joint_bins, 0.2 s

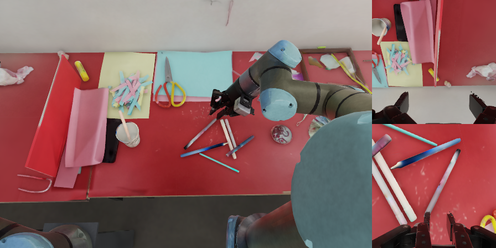R joints 80 -82 129 -128 -64 4, 424 -138 47, -7 46 -89, 28 86 42, 27. L joints 73 -126 113 -103 -83 -14, 372 380 406, 45 1 -89, 1 100 1, 87. Camera 70 -22 754, 41 -1 -91, -2 -100 1

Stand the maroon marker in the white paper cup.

107 126 125 163 114 156 77 128 128 128 128 128 128 254
